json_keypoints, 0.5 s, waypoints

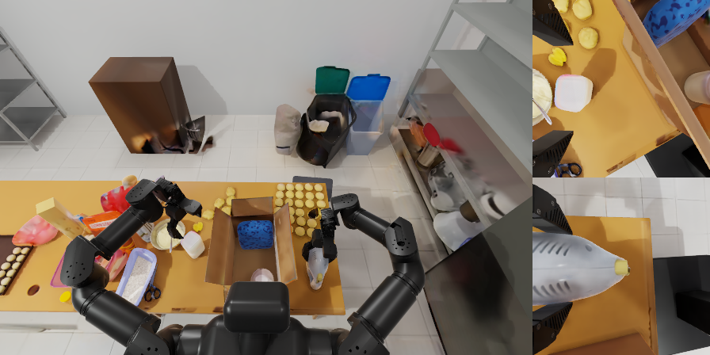R 361 -248 126, -26 1 -97, 5 100 0, 89. L 439 303 266, -6 -12 -99, -88 48 0, 108. Camera -65 -40 1228, 63 2 -77, 2 -100 -1
{"right": {"points": [392.2, -249.0, 242.3, 358.3, -302.4, 126.6, 363.7, -193.0, 126.4]}, "left": {"points": [446.9, 316.9, 384.6, 383.0, 333.0, 265.7, 495.4, 272.1, 265.8]}}

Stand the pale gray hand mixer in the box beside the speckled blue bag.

{"right": {"points": [392.4, -249.2, 242.3, 359.2, -288.4, 126.5, 363.1, -207.2, 126.4]}, "left": {"points": [453.3, 342.6, 297.2, 399.0, 376.8, 177.3, 505.7, 306.5, 177.0]}}
